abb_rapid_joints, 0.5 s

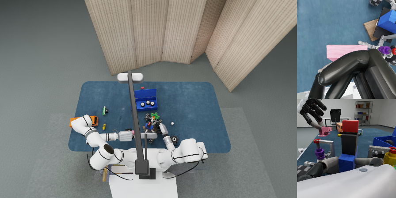R joints 8 -119 0 -75 -87 72 14, 271 -36 84, 20 97 -13, 98 -20 0, 31, tips -2 93 127, -16 120 152, -14 79 81, -30 80 71, -46 83 61. L joints -51 -81 38 -89 116 83 62, 206 148 117, 27 -19 -94, -14 -98 16, 13, tips -2 94 117, 21 110 144, 18 80 81, 34 81 71, 54 79 71. Camera -100 -13 1288, 48 0 -88, -2 -100 -1
T_ROB_R: MoveAbsJ [7.8,-119.4,-0.3,-75.3,-86.8,71.9,13.7], vmax, fine, tool0;
T_ROB_R: g_MoveTo 31.2;
T_ROB_R: Set_thumb [-1.5,92.6,126.6];
T_ROB_R: Set_index [-16.0,120.1,151.6];
T_ROB_R: Set_middle [-13.9,79.3,80.9];
T_ROB_R: Set_ring [-30.3,79.7,70.7];
T_ROB_R: Set_little [-45.8,83.0,61.0];
T_ROB_L: MoveAbsJ [-51.5,-80.7,38.0,-88.9,115.9,83.2,62.0], vmax, fine, tool0;
T_ROB_L: g_MoveTo 12.7;
T_ROB_L: Set_thumb [-1.6,94.2,117.2];
T_ROB_L: Set_index [20.6,110.3,144.3];
T_ROB_L: Set_middle [17.9,79.8,81.4];
T_ROB_L: Set_ring [33.5,80.8,70.7];
T_ROB_L: Set_little [54.4,79.4,71.0];

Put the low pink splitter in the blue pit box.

T_ROB_R: MoveAbsJ [7.7,-119.4,-0.1,-75.3,-86.5,71.8,13.3], vmax, fine, tool0;
T_ROB_R: g_MoveTo 0.0;
T_ROB_R: Set_thumb [-1.6,92.4,126.9];
T_ROB_R: Set_index [-16.1,119.7,151.5];
T_ROB_R: Set_little [-45.9,82.9,61.1];
T_ROB_L: MoveAbsJ [-56.6,-79.9,34.6,-86.4,108.0,81.1,49.9], vmax, fine, tool0;
T_ROB_L: g_MoveTo 0.0;
T_ROB_L: Set_thumb [-1.6,94.1,117.4];
T_ROB_L: Set_ring [33.5,80.9,70.6];
T_ROB_L: Set_little [54.3,79.4,70.9];
